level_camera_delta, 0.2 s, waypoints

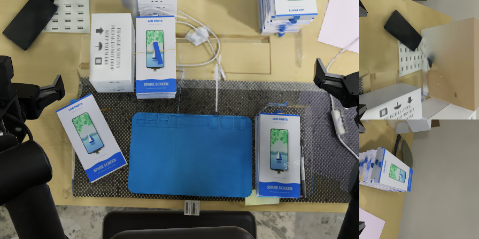R 332 806 317, -25 25 93, 96 -3 27, 107. L -309 852 277, 7 63 77, 100 -1 -8, 107. Camera 1013, 0 98 20, 100 0 0

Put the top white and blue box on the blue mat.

L518517478496489499500
